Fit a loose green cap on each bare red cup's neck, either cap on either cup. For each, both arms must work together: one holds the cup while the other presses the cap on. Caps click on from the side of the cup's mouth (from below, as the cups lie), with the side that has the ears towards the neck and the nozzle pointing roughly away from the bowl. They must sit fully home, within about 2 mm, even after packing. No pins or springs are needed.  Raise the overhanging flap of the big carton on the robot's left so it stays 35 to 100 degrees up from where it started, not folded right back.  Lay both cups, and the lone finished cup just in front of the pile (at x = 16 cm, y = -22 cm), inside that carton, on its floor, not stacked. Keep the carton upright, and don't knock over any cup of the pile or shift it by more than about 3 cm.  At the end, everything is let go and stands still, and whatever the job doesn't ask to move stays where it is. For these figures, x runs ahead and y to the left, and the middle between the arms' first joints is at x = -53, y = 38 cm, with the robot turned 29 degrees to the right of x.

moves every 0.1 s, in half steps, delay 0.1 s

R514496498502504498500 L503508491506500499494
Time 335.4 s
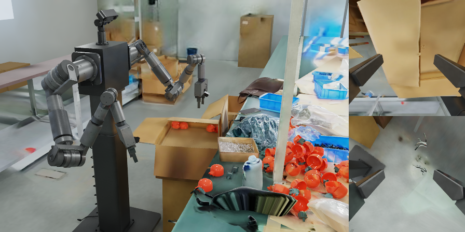C521 R453683604529595491533481408080e392676592 L540683791501600499465499406080e503662832

R528492495501506494500 L508518487510496498494
R560484492504512487500 L517536467521494494480e518482487
R583476488507520483500e533484492 L524550449531494491482e527474469
R607468486509526478500e544480495 L530564436543494489467
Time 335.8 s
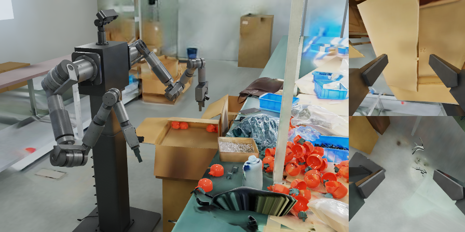C521 R461682603534594492525483405080e394675593 L542688786504599510468511406062e505660828

R620466480508528476500 L533574421548492486472
R625464483510528476500 L531574418548492486466
R626464487510528476500 L530570424547492488474
R626464489510528474500 L528564463533494492482
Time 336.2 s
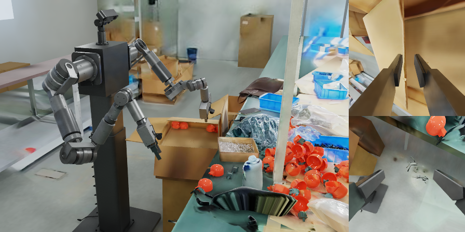C521 R486676598547588489500488401080e404672595 L549703771512589543477545414014e508655809

R626464487510528474500 L524558498521496494490
R612468489509524478500 L521556539512498498500
R598470492509522482500 L519552562e486536535
R568478495506514487500 L514542560e484538537
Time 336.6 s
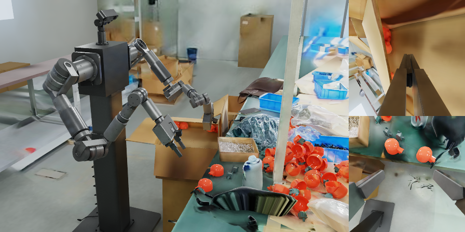C521 R510670595558580485478497402080e414670602 L555713771515582555481557420000e507653798

R542482499503508491500 L505534542
R518490499 L502518522
R506494501 L502506512
R502496500 L501504506
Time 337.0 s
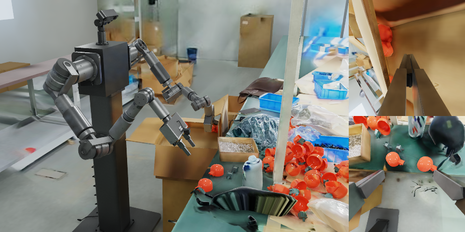C521 R517668595561577483472501404080e419669604 L556718778514582555481557420000e505657803

R502494500 L501504506
R502494500 L501504506
R502496498 L501504506
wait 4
R512504500 L501488504498500500500
R525508502 L501474508494500501500
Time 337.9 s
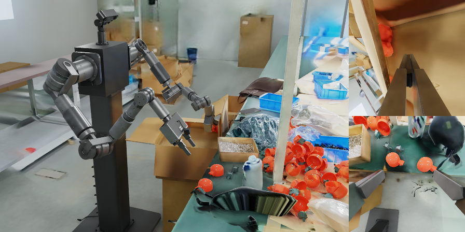C521 R518668594561577483472501404080e420668605 L556718778514582555481557420000e505657804

R554518505500502500491 L505446517488500502500
R578526505500504500491 L506424525486500502500
R597536508500504500488 L512410536478498504500
R609538510500506500490 L514406546472498505500
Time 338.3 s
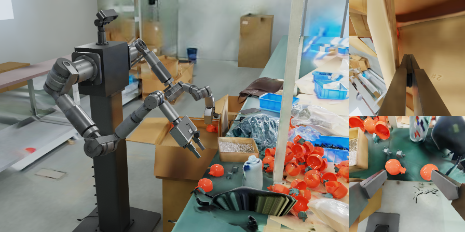C521 R534673594561577481470500405067e426665609 L556704782511589545478546414000e508656814

R603544509500504502488 L518408558466500506500
R597548508500504502491 L519414566461500509500
R573560500 L521424580457498509500
R554566497 L525432587457498509500
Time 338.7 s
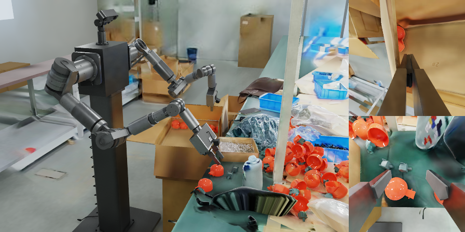C521 R552682595561577479466500406057e434660614 L559689793505597523475523406000e511653828

R532554495 L525448591466498506500
R516538497e505500519 L525458589474496504500e498470594
R508516499e503502518 L520472584488498502500e497466582
R503504504 L522478585
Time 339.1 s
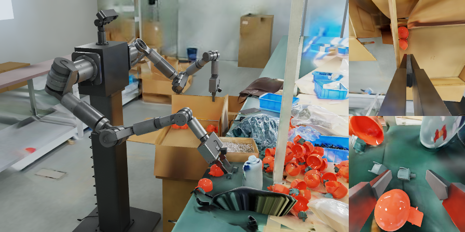C521 R558691593560577478466500406056e436658617 L563678812500600500475500403000e510648847

L514486560
L511490543
L506496521
L501498508e500492514
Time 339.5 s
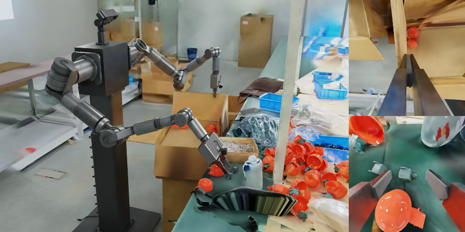C521 R558691594560577478466500406056e437658618 L566676821500600501475501403000e510645854

Le500494510
hold
hold
hold
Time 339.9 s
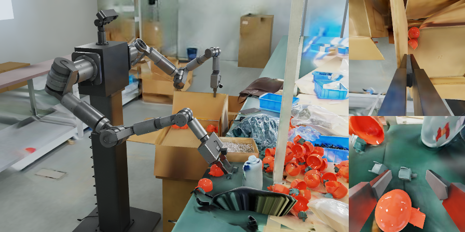C521 R558691594560577478466500406056e437658618 L566676821500600500475500403000e510644855

R502510500 L497500484
R504520501500502500500 L493502471
R508530501 L483500434498502502514
R512536498 L474496407498504502505
R510528496 L467480386501514504505e526488437
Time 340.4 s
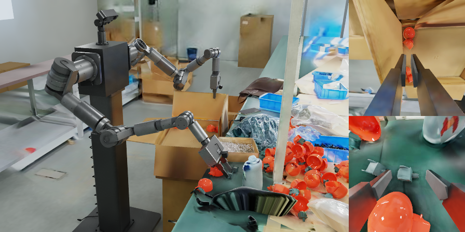C521 R560697593560577478465500406056e437658618 L563676810499600500475500403005e512644848

R506518497 L462466381501522508508e533470432
R504508499500502500471 L466460392503524508514
R502506500500502500471e502500514 L469460400503524508509
R502504502500500500488 L478470429501518504506
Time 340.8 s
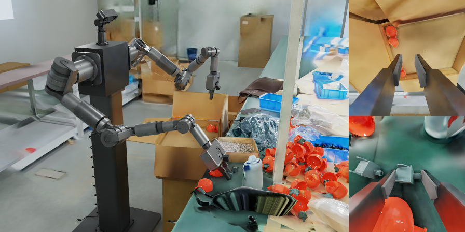C521 R561699592560577477464500407040e437658619 L555669788494600503460500409022e517639836

R501502504502500500488 L486480454500510502500e516466487
R500500500500500500488 L493492481e512474508
L502496502
hold
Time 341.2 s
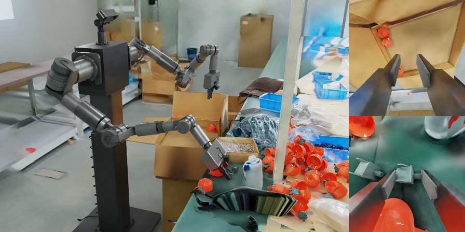C521 R561699593560577477464500407040e438658620 L553667782493600504455500411025e520635831

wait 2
R500484502504500499490 L493500485496502499500
R498470502508500499490 L489500471493504497500
R495442505514500498490 L478500439485510494500
R491418510520502497490 L464500409478514491500e494514489
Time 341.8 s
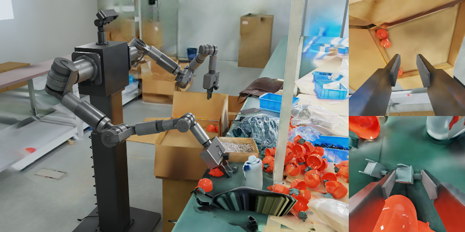C521 R560696595560578481465504406040e438657620 L552667778494600500454498411025e520636830

R475418531539502491490 L455502388474518490507e490522479
R456432554557502490490 L454502382472520489507
R434458568569504490490 L448502371468520489506
R421474582577506489490 L444500372468520489500
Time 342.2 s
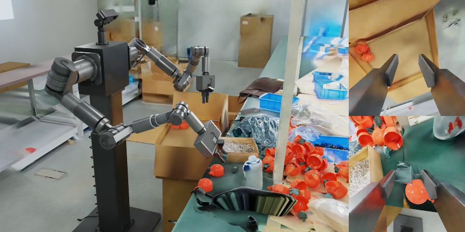C521 R554680604564577507465537414040e436658619 L543666755501598481442485420032e517642825

R413484588579506489490e445568548 L442498374467522487505
R414486590581504488490 L442496374465524486500
R415486595583504488490 L439492376461526486500
R414488594582504490490 L435490379459528487500
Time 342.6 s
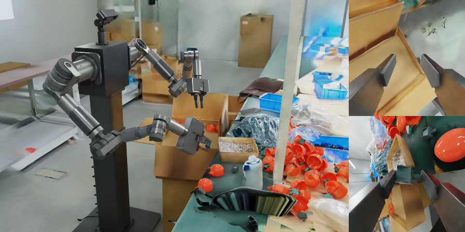C521 R534673624572550549469585458040e424672631 L531665725506588452426471439038e510653817

R413488596582504490490 L433488381455528483500
R413486596582504490490 L432484384452530482500
R415488595582504490490 L428482386450532482500
R416486593582502490490 L428480386448534482500
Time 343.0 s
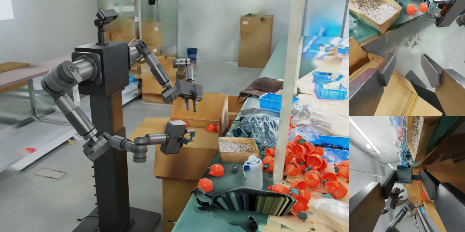C521 R519669641575514564476597507040e411680649 L520660703504568426413467465038e501664813

R428490581570502492490e414518602 L430484388451532484500
R441494569556502495490e414514581 L435488391455528485500
R457502548536500498490 L452506398470518491500
R474502529524500500490 L470522404485510496500
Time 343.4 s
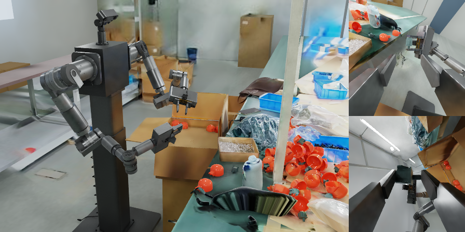C521 R504666657576479561482583552040e396684669 L506656677492537407404473498038e489674808

R488498514510500500490e466510502 L480518428494506499500
R497500505e464520480 L488514451
R496506503 L496506476
R498504500 L499502492
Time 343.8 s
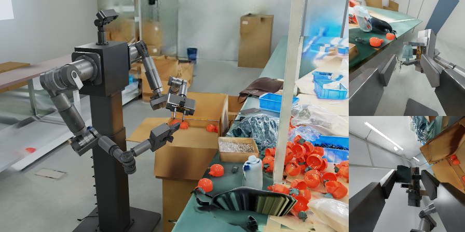C521 R503665658576475560482581556040e391685671 L503660666490534407404473501038e486675802

hold
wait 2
L498506490
L497512480502500498500
L495516470
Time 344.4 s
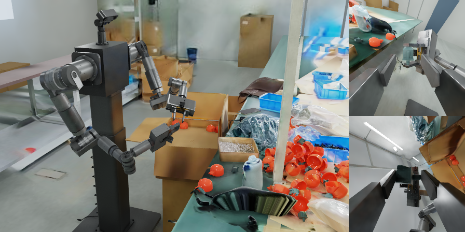C521 R503665658576476560482581556040e390685670 L503661664490535407403474501038e486674800

L494518464e510488486
L495514470e515486493
L498510478
L500504488502498500471
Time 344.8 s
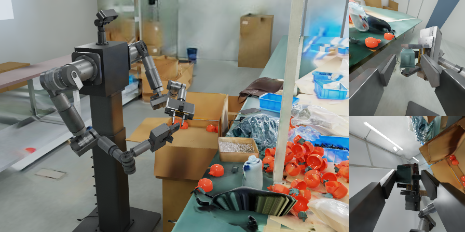C521 R503665658576476560482581556040e390685670 L503664658490535407403475501038e487673797

L499502494500500500471
L500500498500500500488e509496505
L500500500500500500490e509496507
L498500500500500498490
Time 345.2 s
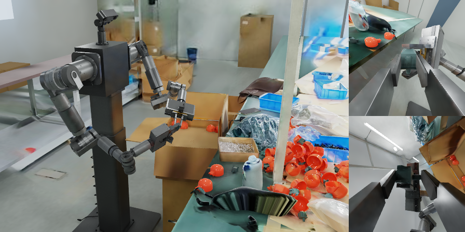C521 R503665658576476560482581556040e390685670 L502664657490535407403475500021e487672797

L500500500500500500490
hold
hold
hold
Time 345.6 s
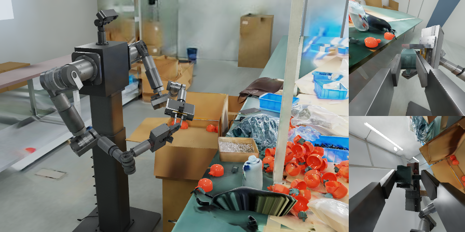C521 R503665658576476560482581556040e390685670 L502664657490535407403475501021e488672797

hold
R500500498500500500524
R497502496500500500524
R486506488500500500511e469516475
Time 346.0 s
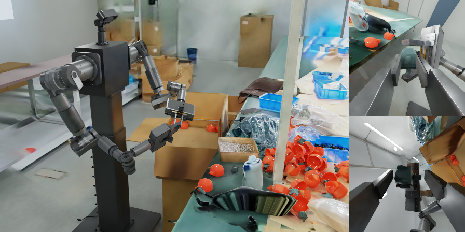C521 R503665658576475560482581556057e390685670 L502664657490535407403475501021e488672797

R474508480e458522465
R464522466492498499500
R461522452486498498500
R496518442461494496500
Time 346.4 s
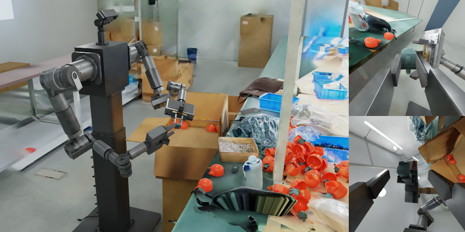C521 R498667654575476561482582554063e385688662 L502664657490535407403475501021e488672797

R529516440440490494500e534510363
R551508431425486490505e558496340
R559510427417484490505
R564502424415484488505
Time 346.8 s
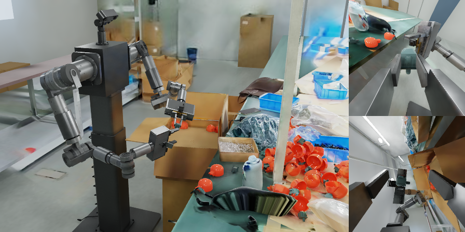C521 R505672640568508573485599504067e394688635 L502664657490535407403475501021e488672797

R564502424415486488500
R566502424417486488500
R565502426417484490500
R565500426417484490505
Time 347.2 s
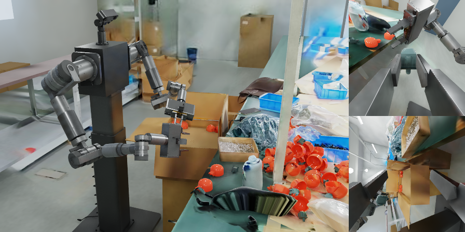C521 R518675626562546564496583444070e408678612 L502664657490535407403475501021e488672797

R565498426417486488505
R565500428417486488500
R563502429417486490500
R561508439428486492505
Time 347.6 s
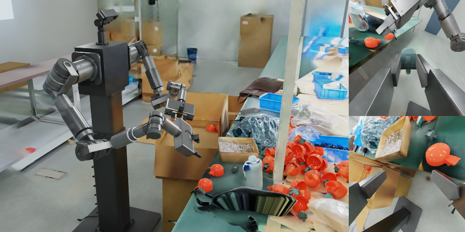C521 R531677611561572533509535407074e419667601 L502664657490535407403475501021e488672797

R560516447436486493505
R554536469457492495500
R547552488477496498500e514504524
R530550499492498499500e509510527
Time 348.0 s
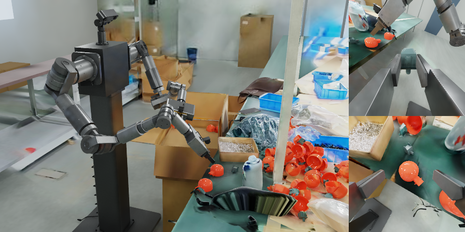C521 R542684602563577511516501401079e423663600 L502664657490535407403475501021e488672797

R520542509
R509522507
R503506504
R500500500
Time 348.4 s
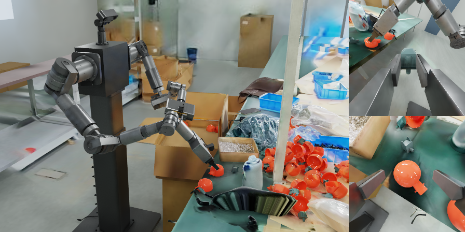C521 R545689603563577511516501401079e424664603 L502664657490535407403475501021e488672797

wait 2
R504512501
R507524505
R513538506
R519546507
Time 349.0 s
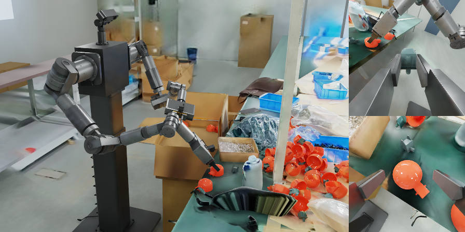C521 R546692603563577511516501401079e424664604 L502664657490535407403475501021e488672797

R515536506
R509524505
R504512501500500500460
R502506502500500500460
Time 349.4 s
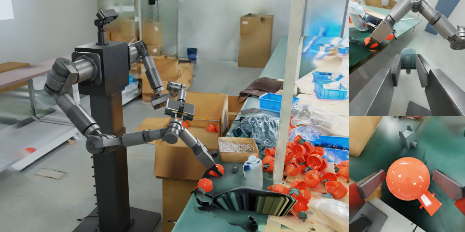C521 R549698604563577511516501401061e425665606 L502664657490535407403475501021e488672797

R502502500500500500460
R500502500500500500460
R500500500500500500460
R500500500500500500460
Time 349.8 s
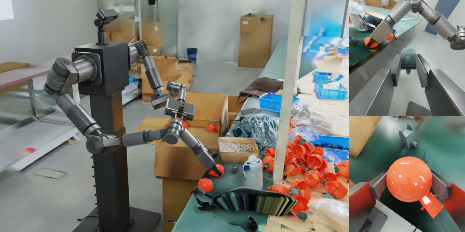C521 R549699604563577511516501401058e425664606 L502664657490535407403475501021e488672797

R498484502502500500490 L500500500500500502490
R497468505506500501490 L500500500501498506490
R488446512518502501490 L500500500502496512490
R481430517530504499490 L502500500503496516490
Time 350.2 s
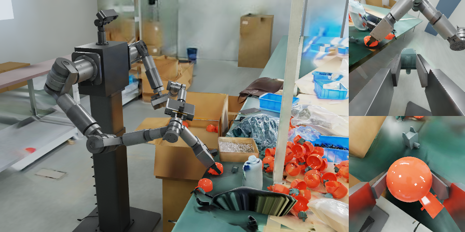C521 R548694607562577516516508402058e425664605 L502663657490535407404471499021e488672797

R464434528551506500490 L502500498504494522490e506494499
R452446539569506503490 L502500498504492526490e508492499
R442460542580508503490 L502500500505492530490
R437464547584508502490 L502500500506490536490
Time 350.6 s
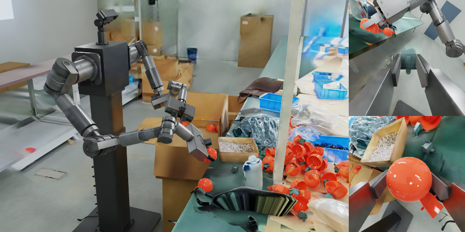C521 R540681614563565542513545412058e423665605 L502664657488536407411456494021e488671796

R433470548584508504490 L502498498506490534490
R435470547584508504490 L500498498505492528490e512490500
R435470549586508504490e455554572 L500500498504494522490e522486509
R436472551586508504490e454554591 L504502501505494517490
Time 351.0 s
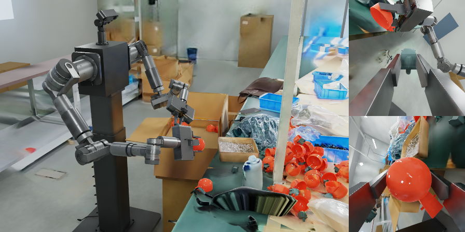C521 R525672625566525571506592461058e413676615 L502664656486537408425436486021e488670794

R438470555586508504490 L502500502504496512490
R437472557586506504490 L500498500501498506490
R451474561569504503490 Le518490511
R468476564555504503490 Le522488512
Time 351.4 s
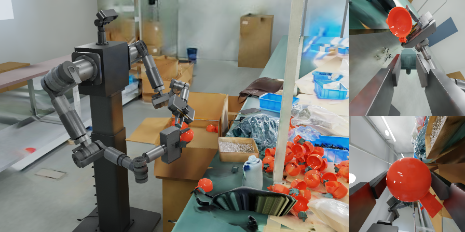C521 R513665636569484571503598518058e404684634 L502664656485537408430431483021e490669795

R485478555533504501490 L502504502
R497488545516502501490
R502492524506500501490
R499498508
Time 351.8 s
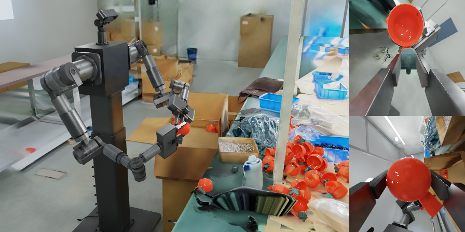C521 R512661644570474566503594534058e401686648 L503664656485537408429431483021e491668796

hold
hold
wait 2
L501504492
L499510484498498502490
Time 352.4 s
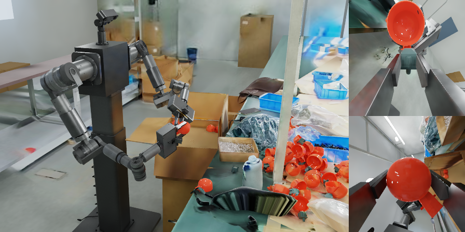C521 R512661644570474566503594534058e400686648 L503665656485538409429431483021e491668796

L499510482
L497510480
L497508482e507490493
L497506482e509490494
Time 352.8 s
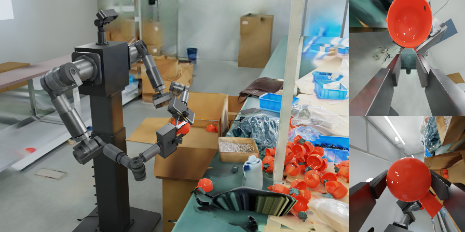C521 R512661644570474566503594534058e400686648 L502666653486537408430430483021e491668794

L500504486
L500504488
L499502492
hold
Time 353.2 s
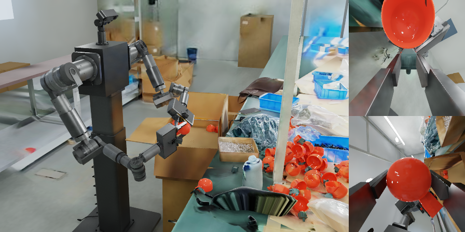C521 R512661643571474565504594533058e400686648 L502667650486537408430430483021e491667792

hold
hold
R498500502502498500523
R498500500502498500523
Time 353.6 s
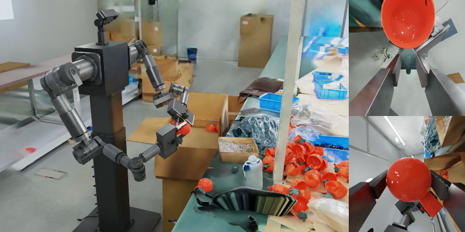C521 R512661644571474566504594534060e400686648 L502667650485537408430430483021e491667792

R488504492500500500516 L502496514
R481508481 L505488528
R472514466496500501500 L514488559506500499490
R466520455492500503500 L522490585512500500490
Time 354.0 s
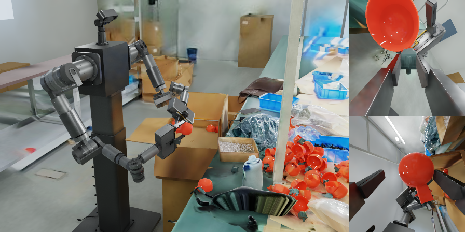C521 R509662642570473566504594534080e399687647 L502666654486538408430431483021e493667795

R496522454473504507500 L538512603526498500490
R528522461455506510500 L549532611540498499490
R556516462439506512494 L556538614544498499490
R575516461428508516494 L558536616544496497490e546456535
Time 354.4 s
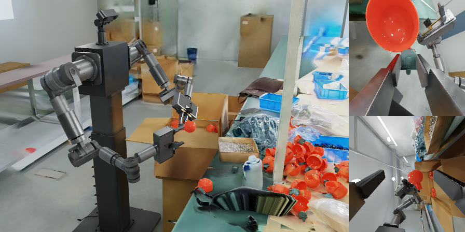C521 R512668634573500568496600505076e401686634 L510672678485561422431437464021e503661807

R582512458424508517493 L556536616544496497490e539458528
R582512458423506515495 L552534615545498501490
R584510457423506515494 L552534617545498501490
R584508459422506517495 L554534617544498499490
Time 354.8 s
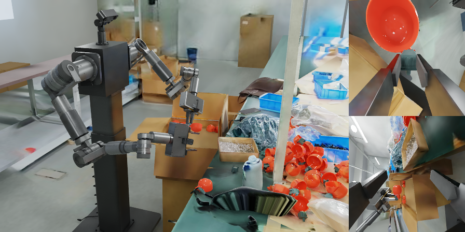C521 R527673626574539555483589458070e410680621 L519679699486581443431450447021e510652812

R585506461421506515494 L552534617542498499490
R585504461423506515495 L552534617542496499490e518472513
R583506464426506517494 L550534619542496499490e512480508
R585506465426506517495 L544534614543498501490
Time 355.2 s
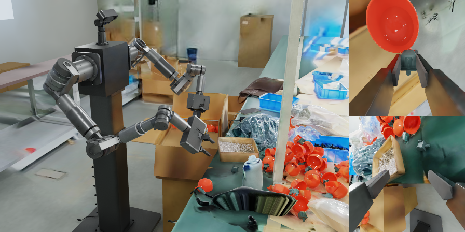C521 R546678615567573512469543415061e428666615 L531688728487596475433473431021e517643817

R580514470434504515495 L543536612541498501490
R577522475441504514500 L543538610538498500490
R562540481465502508500 L536550595535498500490e496508501
R547554490485500505500 L531562578528498499490e487526494
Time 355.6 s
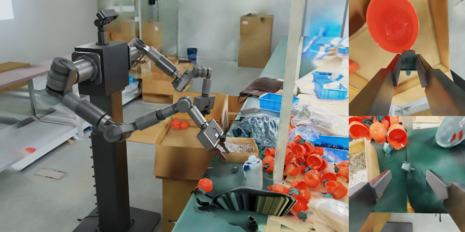C521 R562683610561577480464504407057e440655619 L540697751488599503434495425021e518641818

R527550491494500503500e513492530 L511586541514498502490
R517536495e507498527 L503602520509500503490
R509520505 L498594511
R500510502 L495578505e470548489
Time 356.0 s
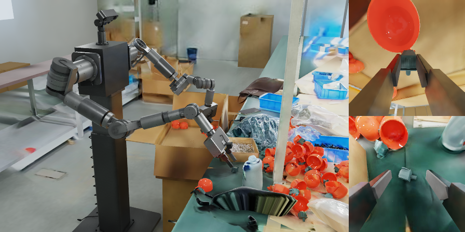C521 R566692607559577477463501407057e443653623 L543715757487598512434500425021e514647817

L496552503e472544491
L491536497
L496516499
Re500502510 L498506500
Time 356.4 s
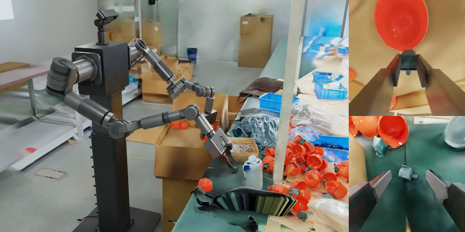C521 R566692607559577477463501407057e443653624 L542722757487598512434500425021e511652816

Re500502510
hold
hold
hold
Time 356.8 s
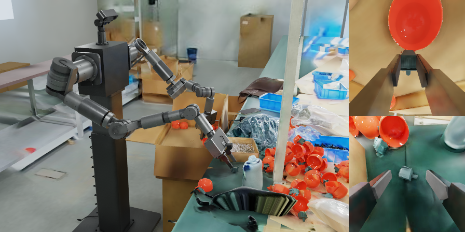C521 R566692607560577477463500407057e443653624 L542723757487598512434500425021e511652816

hold
hold
hold
hold
